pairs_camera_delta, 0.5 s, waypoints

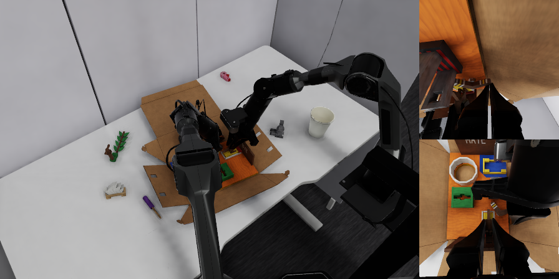R 70 14 1065, -42 73 54, -44 -68 58, 12. L 34 -4 1112, 48 30 83, -36 -79 50, 0. Camera 879, 0 -64 -76

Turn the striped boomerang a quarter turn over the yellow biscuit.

R: position x=+8 y=+10 z=+8 rotation rx=-0.4 ry=+1.3 rz=-1.7 grip=-12 | L: position x=-22 y=+16 z=-13 rotation rx=+3.7 ry=-0.8 rz=+19.1
